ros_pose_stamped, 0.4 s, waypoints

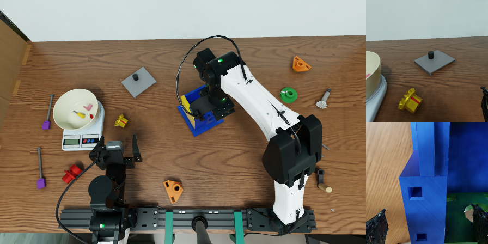R 358 -50 122, -2 -2 -100, 87 49 -2, 70. L 241 263 169, 99 8 -15, 7 -99 -9, 92. Camera 68 33 799, 34 4 -94, 0 -100 -4
right_pose: {position: {x: 0.3581, y: -0.0500, z: 0.1215}, orientation: {x: -0.506, y: -0.863, z: 0.013, w: 0.001}}
right_gripper: {position: 0.0699}
left_pose: {position: {x: 0.2405, y: 0.2629, z: 0.1690}, orientation: {x: -0.759, y: 0.004, z: -0.648, w: 0.057}}
left_gripper: {position: 0.0919}

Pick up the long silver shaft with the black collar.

right_pose: {position: {x: 0.3545, y: -0.0533, z: 0.1012}, orientation: {x: -0.511, y: -0.860, z: 0.007, w: -0.005}}
right_gripper: {position: 0.0688}
left_pose: {position: {x: 0.2405, y: 0.2629, z: 0.1691}, orientation: {x: -0.759, y: 0.004, z: -0.648, w: 0.057}}
